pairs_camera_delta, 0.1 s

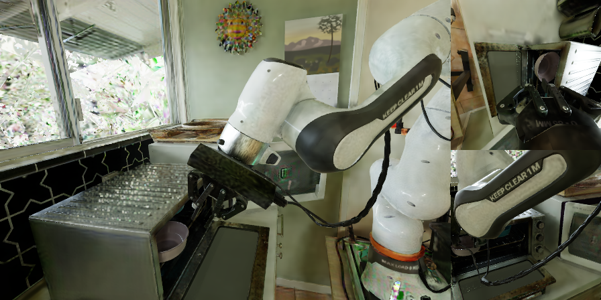R -50 147 455, -43 84 33, -87 -48 10, 29. Camera 476, -4 -97 -22

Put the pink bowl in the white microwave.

position x=-17 y=+2 z=-17 rotation rx=-0.9 ry=+0.2 rz=+1.1 grip=-1
